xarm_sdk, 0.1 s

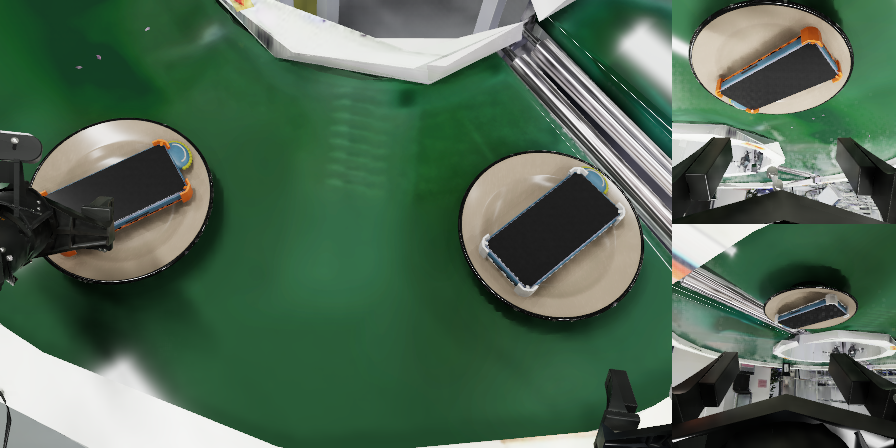R 191 -292 214, 77 2 -64, -6 100 -5, 83. L 295 316 191, 67 2 -74, -4 100 0, 83. Camera 11 8 871, 41 3 -91, 14 -99 3
right.set_servo_cartesian([191.0, -292.4, 214.3, -175.9, 50.4, -173.2])
right.set_gripper_position(847)
left.set_servo_cartesian([294.7, 315.9, 190.8, 179.9, 42.0, -178.0])
left.set_gripper_position(841)

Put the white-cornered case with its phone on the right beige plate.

right.set_servo_cartesian([201.4, -289.6, 216.1, -179.0, 51.2, -175.7])
right.set_gripper_position(850)
left.set_servo_cartesian([294.5, 316.1, 190.5, 179.9, 42.0, -178.0])
left.set_gripper_position(850)
